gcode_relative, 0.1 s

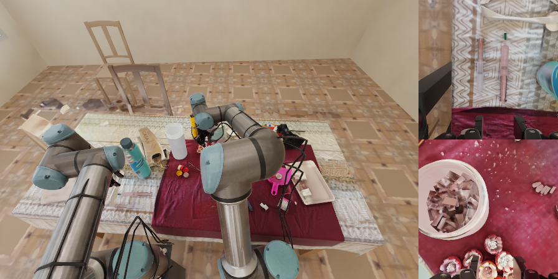R 589 13 97, -10 -11 -99, -71 71 0, 43. L 284 385 231, 0 -21 -98, 100 0 0, 38. Camera -78 -31 929, 64 3 -77, 1 -100 -3

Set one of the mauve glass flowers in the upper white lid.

T1 G91 G1 X-1.4 Y-1.5 Z-9.3 A0.0 B0.0 C0.0 S42.7
T2 G91 G1 X0.0 Y0.0 Z0.0 A0.0 B0.0 C0.0 S37.9
